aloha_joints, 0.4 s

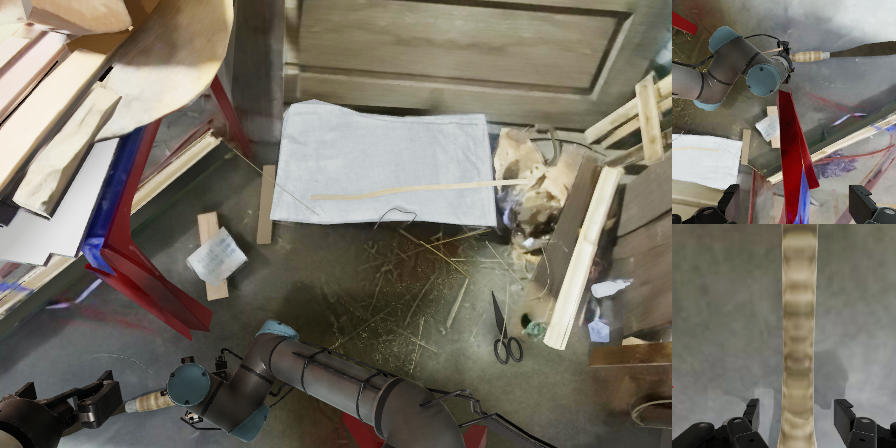R joints 143 -18 56 -140 -86 -41, 413 394 25, 8 21 -97, -99 -6 -10, 65. L joints 58 -130 111 -98 -76 -27, 363 391 641, 50 -2 -87, 2 100 -1, 88. Camera 239 86 1311, 38 -7 -92, -17 -99 0
[1.015, -2.261, 1.931, -1.702, -1.324, -0.479, 1.00, 2.487, -0.310, 0.973, -2.451, -1.507, -0.714, 0.74]

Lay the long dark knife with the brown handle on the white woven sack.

[1.015, -2.261, 1.931, -1.702, -1.324, -0.479, 1.00, 2.487, -0.303, 0.969, -2.453, -1.507, -0.714, 0.11]
